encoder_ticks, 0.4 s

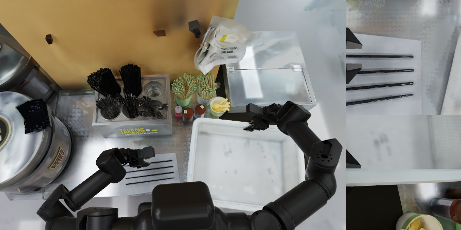R joints 102 -118 -74 -69 -37 2 62, 450 -374 134, -5 46 -88, 98 -16 -14, 10. L joints -12 54 -44 -123 -5 47 -53, 309 156 75, 3 -42 -91, -100 -9 0, 23. Camera 62 10 1297, 38 0 -93, -4 -100 -2
3210,705,1205,1262,1623,2071,2754,10,1913,2660,1545,647,1990,2581,1442,23

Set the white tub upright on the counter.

3211,734,1207,1222,1618,2087,2731,0,1913,2660,1545,647,1990,2581,1442,23
